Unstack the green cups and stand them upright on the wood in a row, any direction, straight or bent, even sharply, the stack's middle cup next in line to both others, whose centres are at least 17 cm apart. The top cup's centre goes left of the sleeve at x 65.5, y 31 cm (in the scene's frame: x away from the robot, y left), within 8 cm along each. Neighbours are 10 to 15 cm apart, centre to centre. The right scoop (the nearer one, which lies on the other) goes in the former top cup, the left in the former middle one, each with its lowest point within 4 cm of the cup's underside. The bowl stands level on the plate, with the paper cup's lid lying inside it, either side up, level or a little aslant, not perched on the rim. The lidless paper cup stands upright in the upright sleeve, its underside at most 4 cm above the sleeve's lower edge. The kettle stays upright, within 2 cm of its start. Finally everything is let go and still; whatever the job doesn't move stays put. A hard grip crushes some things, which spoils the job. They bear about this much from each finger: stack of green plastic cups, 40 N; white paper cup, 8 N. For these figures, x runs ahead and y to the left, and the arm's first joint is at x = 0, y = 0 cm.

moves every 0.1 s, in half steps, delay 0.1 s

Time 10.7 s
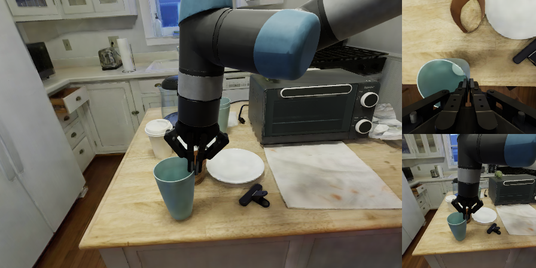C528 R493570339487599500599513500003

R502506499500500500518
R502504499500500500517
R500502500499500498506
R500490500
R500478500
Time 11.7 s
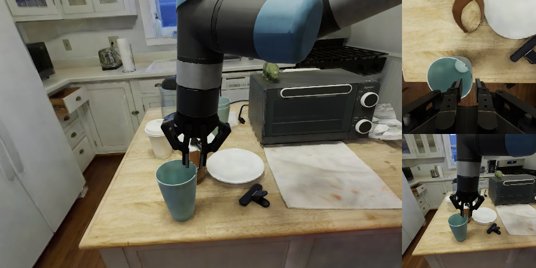C528 R493565339488599499599512500022

R498494501
R500496500
hold
hold
hold
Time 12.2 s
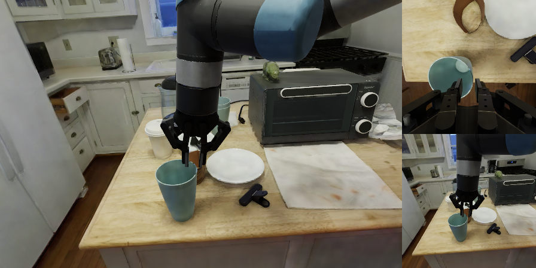C528 R493565339488599500599512500022

R500498526500504500500
R505492595500514500500
R516486688500528500500
R540484768500540500500
R575486812500548500500
R561494706500532500500
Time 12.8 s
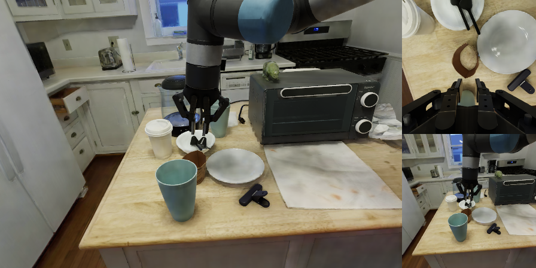C528 R497561375487599503597513482022

R583498699499532498500
R601500702499532498500
R630500738499538498500
R596506650500524500500
R548508566498512501500
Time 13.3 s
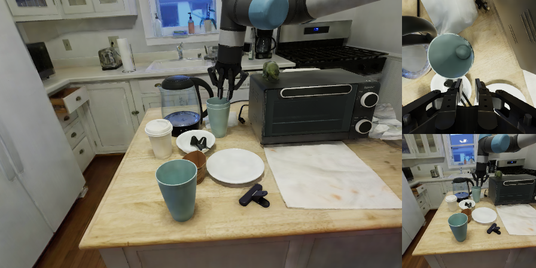C528 R519559424489599506589513456022

R514508517
R501508502
R502508503
R501508502
R501508502
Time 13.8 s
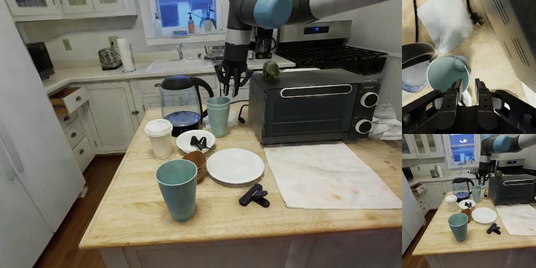C528 R522559429488599506588513454022

R501506502
hold
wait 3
R500506500
R497512499
R497518499
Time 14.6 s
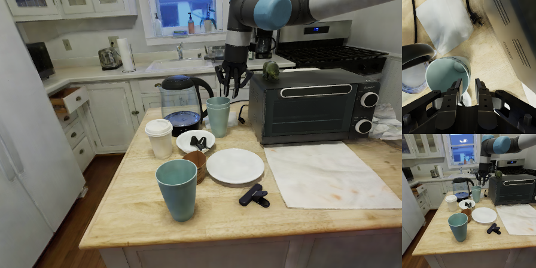C528 R523560429488599506587513453022

R497522499
R497524499
R497526499
R497524499
R496522498
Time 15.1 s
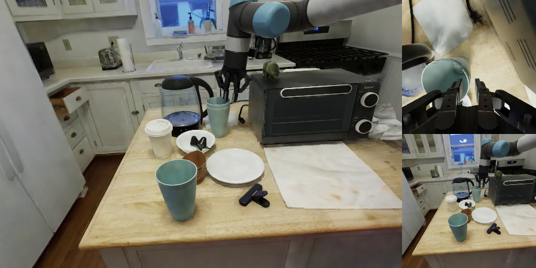C528 R522565429488599506587513453022

R496514498
R496510498
R499506498
R499506498
R499504498
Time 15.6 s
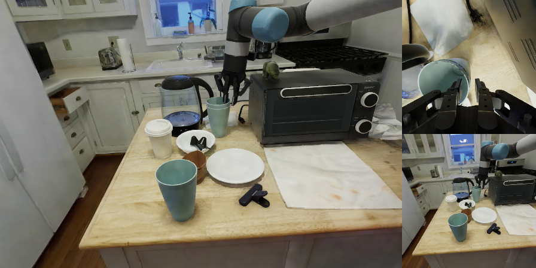C528 R522567430488599506587513453022

R499504498
R499504498
R499504498
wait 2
R499502498500500500478
R499500498500500500478
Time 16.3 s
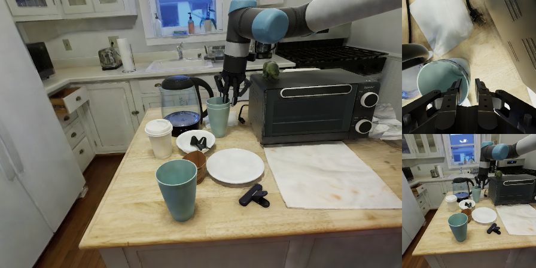C528 R522568429488599506587513453020

R500500500500500500481
R500498500
R500486500
R500474500
R498440501
